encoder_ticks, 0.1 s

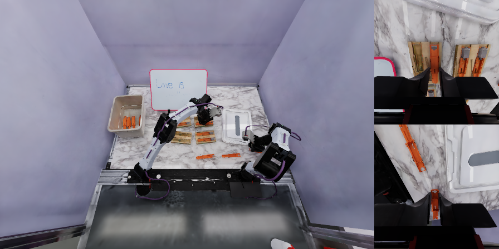R joints -37 75 47 -72 -23 -114, 158 -373 71, 11 42 -90, 97 -26 -1, 22. L joints -43 140 124 -52 19 38, 371 -88 41, 3 -48 -88, -100 -9 1, 28. Camera -169 40 957, 49 0 -87, -1 -100 0
1629,2903,2580,1232,1783,750,22,1560,3639,3458,1458,2268,2477,28

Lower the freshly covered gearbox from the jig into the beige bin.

1629,2903,2580,1232,1783,750,0,1559,3637,3454,1465,2265,2477,0
